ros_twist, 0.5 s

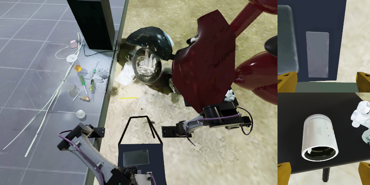R 165 -626 90, 88 -17 -44, -18 -98 3, 78. L -256 -2 190, -13 -15 -98, -99 -6 14, 69. Camera -136 -27 896, 46 -1 -89, -2 -100 1

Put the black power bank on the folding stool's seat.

right_twist: {linear: {x: 0.000, y: 0.000, z: 0.000}, angular: {x: 0.00, y: 0.00, z: 0.00}}
right_gripper: {position: 0.078}
left_twist: {linear: {x: 0.000, y: -0.001, z: 0.001}, angular: {x: 0.00, y: 0.01, z: 0.00}}
left_gripper: {position: 0.070}
